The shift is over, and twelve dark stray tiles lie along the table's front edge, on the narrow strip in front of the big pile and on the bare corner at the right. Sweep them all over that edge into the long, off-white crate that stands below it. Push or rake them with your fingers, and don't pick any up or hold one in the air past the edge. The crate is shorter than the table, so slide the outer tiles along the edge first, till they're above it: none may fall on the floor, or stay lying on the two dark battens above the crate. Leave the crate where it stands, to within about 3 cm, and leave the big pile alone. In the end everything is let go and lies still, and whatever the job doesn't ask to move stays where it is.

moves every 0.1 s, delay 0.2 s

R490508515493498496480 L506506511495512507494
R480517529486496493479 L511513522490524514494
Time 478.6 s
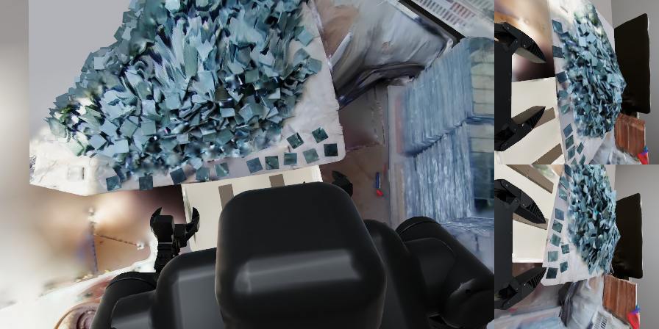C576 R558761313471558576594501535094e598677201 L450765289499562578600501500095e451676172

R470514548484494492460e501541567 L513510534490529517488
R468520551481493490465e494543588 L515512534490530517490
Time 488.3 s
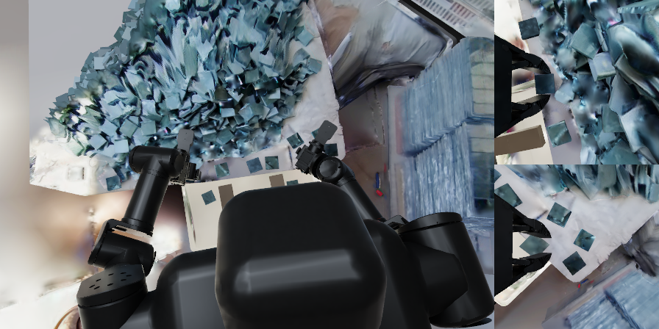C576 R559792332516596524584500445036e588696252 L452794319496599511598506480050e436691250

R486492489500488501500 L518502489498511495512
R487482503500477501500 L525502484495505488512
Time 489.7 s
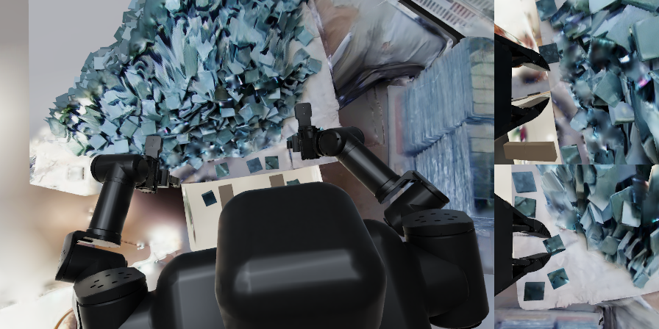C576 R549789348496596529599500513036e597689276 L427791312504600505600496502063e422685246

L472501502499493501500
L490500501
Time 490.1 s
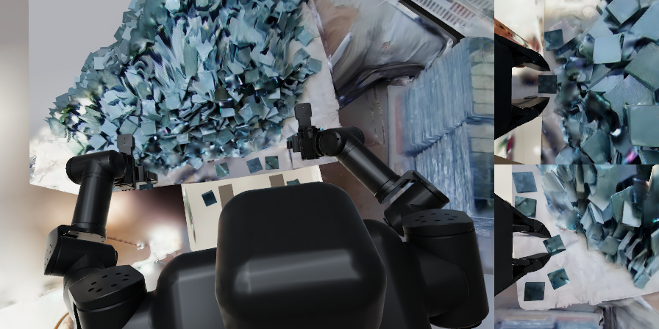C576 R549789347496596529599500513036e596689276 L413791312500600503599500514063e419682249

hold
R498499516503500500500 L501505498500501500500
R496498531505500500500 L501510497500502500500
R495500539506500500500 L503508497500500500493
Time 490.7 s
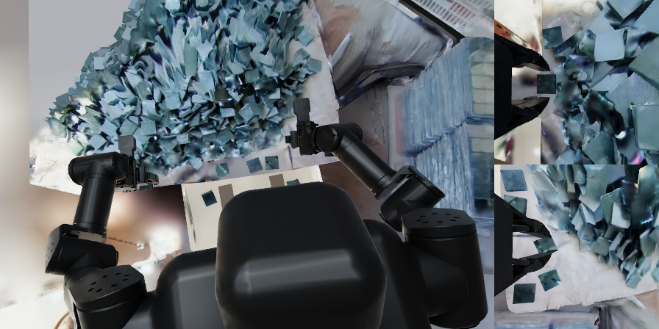C576 R547789357495594534599500514036e592688281 L413794312500600504599500512062e420683249

R502509506 L514498501500493499492
R503508495498500499500 L523499504500496499495
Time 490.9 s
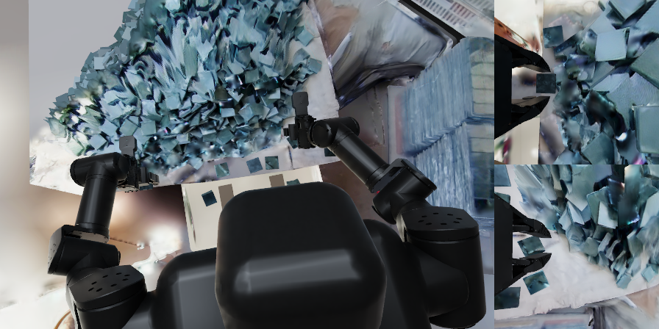C576 R546790363495593538599500514036e589687283 L415794312499600504599501516056e421683249

R502504493496500499500 L531500505
R502501487494500499500 L537500507
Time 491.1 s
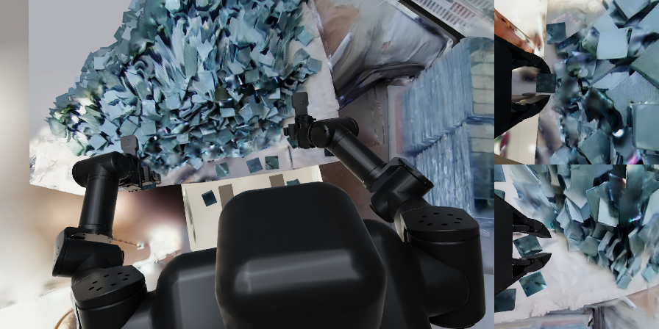C576 R547792361495593536599500514036e588687284 L418794312499600503598501520051e424685249

R504500480494501499500 L535500506
R505499477497501499500 L535500506
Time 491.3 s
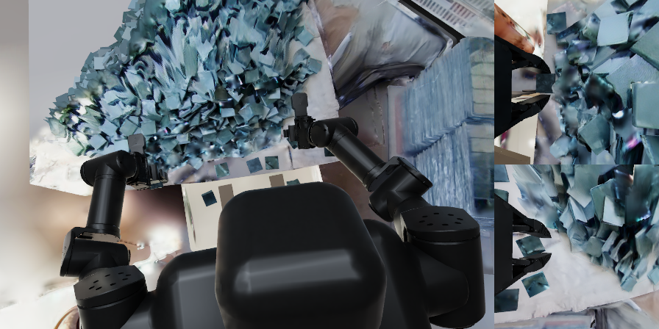C576 R547793359496595532599500514036e588687284 L425794314499600504598500520051e427687249

R506500475 L535500506
R505500474 L534500506500504500500
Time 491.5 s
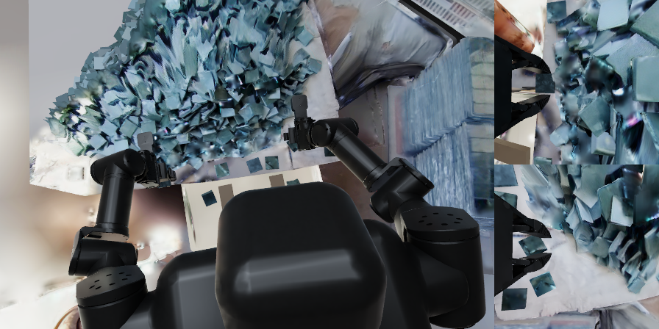C576 R547793354496595529599500513036e590688281 L433794315499600504598500520051e431689249

R505500475 L534501505499508501500
R505500476 L531501503502517504500
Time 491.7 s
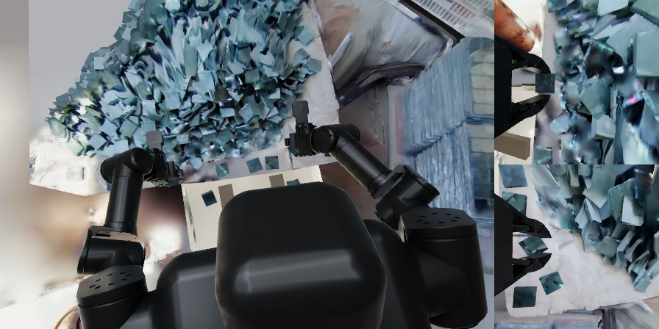C576 R548793348496596529599500513036e593689277 L440794317499600504598500518051e434690250

R505500475 L530500501505525505500e495499497
R505500475 L529502493504527502504e486496495
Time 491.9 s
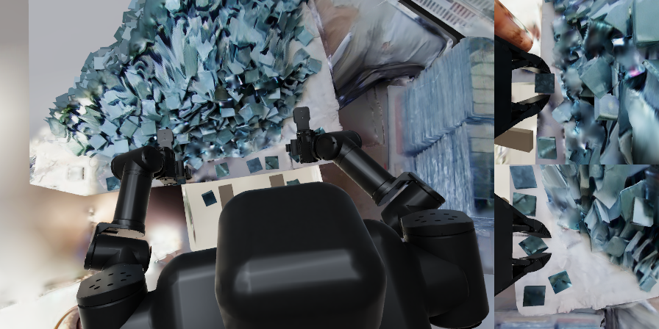C576 R549793344496596529599500513036e596690273 L446794318497600505600502508051e436690251

R505500475 L528503487502526499500
R505500475 L527501486500515494511
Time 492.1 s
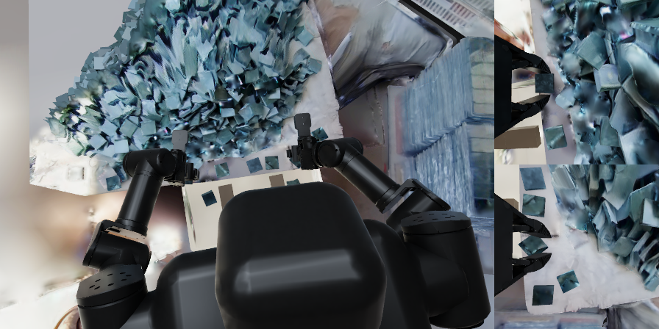C576 R549793338496596529599500513036e599690269 L453794317497600509599504488051e434690250

R506500475 L529501485498506489510
R506496476500502500500 L527502484497503491507
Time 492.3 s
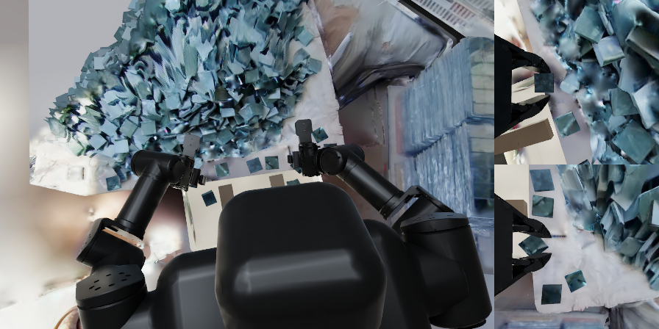C576 R550793333496596529599500513036e601690265 L459794314502600509597500476056e432689249

R506493477500504500500 L526502481497504495500
R515488506501514500500 L502493487499499497500
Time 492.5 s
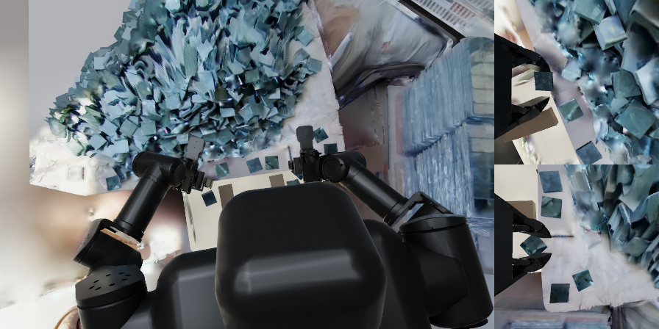C576 R551792328497596529599500512036e604690261 L464795311509599507596493474062e431689248

R525485533500523500500 L475484494501493500500
R532489554501529500500 L444487500503489503500
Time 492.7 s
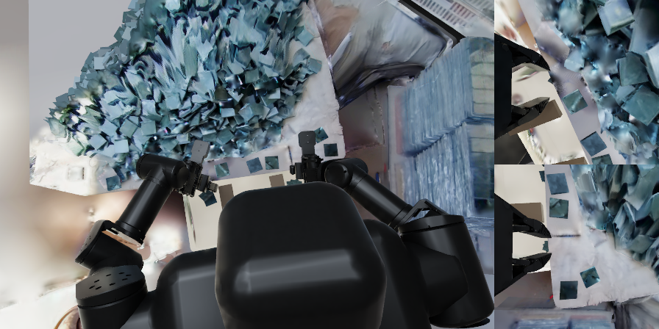C576 R553791326499596529600500504036e604690259 L468794308513599506596489473062e430689246

R534497558501530500500e471507519 L440494501503489502500
R531501550501527500500e471505522 L435499501502488503500
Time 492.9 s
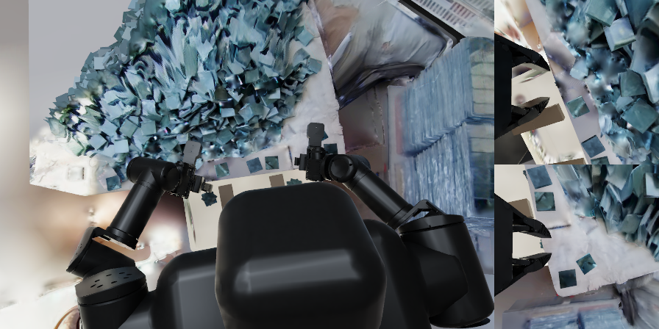C576 R559788337505596529599500484036e601691261 L457790309510599509598491480062e425688242

R528502544500524500500 L437499502502488502500
R517502524500513499500 L435500501502488502500
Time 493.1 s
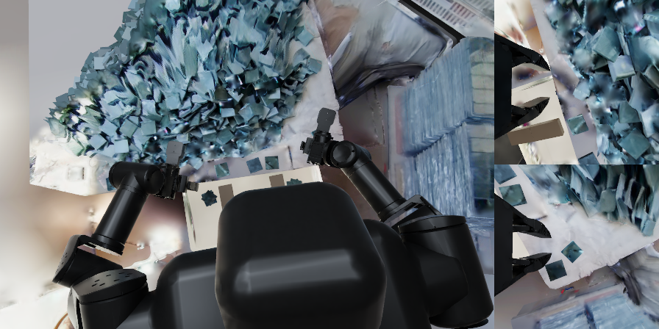C576 R565788347510595528594500465036e596692265 L444790309507599512599494489062e421686239

R506499509500504499500 L433501500502488503500
R502501499 L435501500502488503500
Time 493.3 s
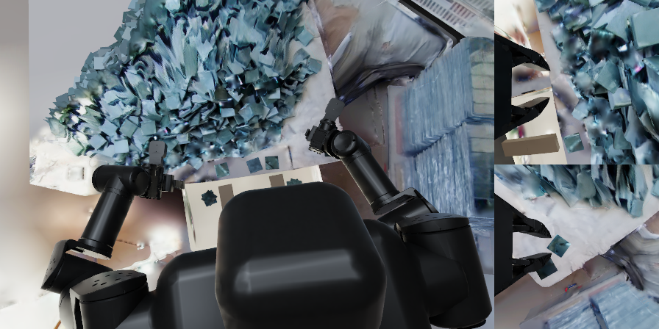C576 R569789354513595527589500455036e593692269 L431790310505599514600495497062e417683238

L435501500502488503500
L434501501502488502500
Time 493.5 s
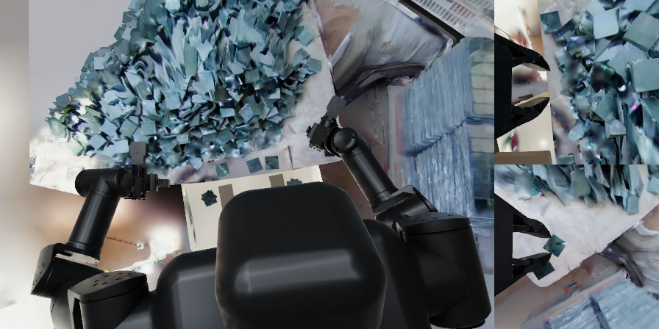C576 R569789353514596526589500455036e592692270 L418790310502599516600497505062e414681237

L433501502502488502500
L437500502502489503500
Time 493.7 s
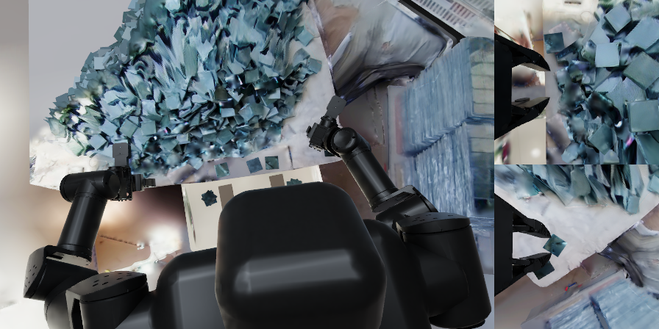C576 R569789353514596526589500454036e592692270 L405791311500598518599497514062e412679238

Re506498502 L443500502502489503500
Re506498502 L468500501501494502500
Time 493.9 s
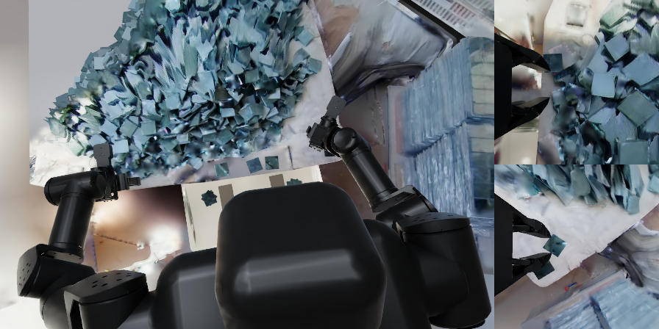C576 R569789353514596526589500454036e592692270 L392791311497598519598499521062e410678240

R502500500 L490500500
hold
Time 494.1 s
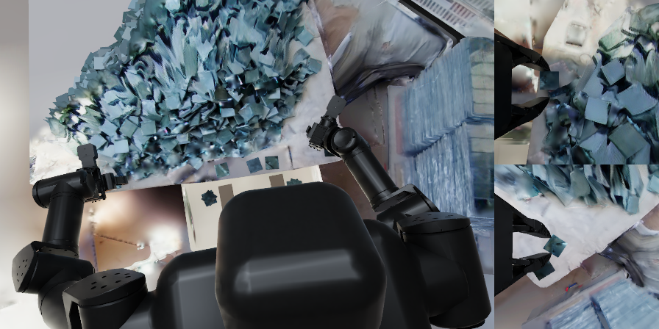C576 R569789354514596526589500454036e593692270 L384791311494598520596501527062e410677241

hold
hold
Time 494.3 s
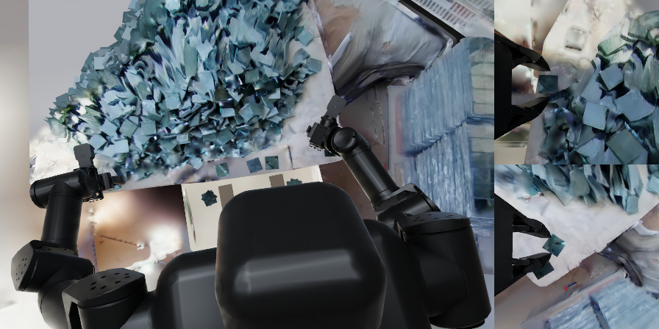C576 R570789354514595526589499454036e593692270 L384791311494598520596500526062e410677242

L500502500
L500505501
